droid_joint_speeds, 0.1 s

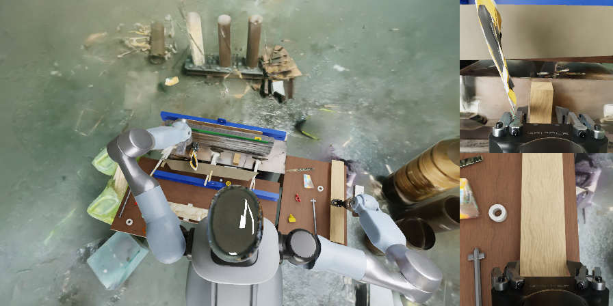R joints -153 14 89 101 95 -38 8, 288 -564 472, 27 -2 -96, -17 -99 -3, 72. L joints -61 -63 131 -86 31 -30 10, 563 259 555, 20 -4 -98, 17 99 -1, 43. Camera -101 0 1794, 46 3 -88, 4 -100 -2

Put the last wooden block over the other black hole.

[0.13, -0.08, 0.11, 0.30, 0.22, 0.00, 0.00, 0.70, -0.20, 0.02, 0.05, -0.08, -0.03, -0.08, 0.00, 0.59]
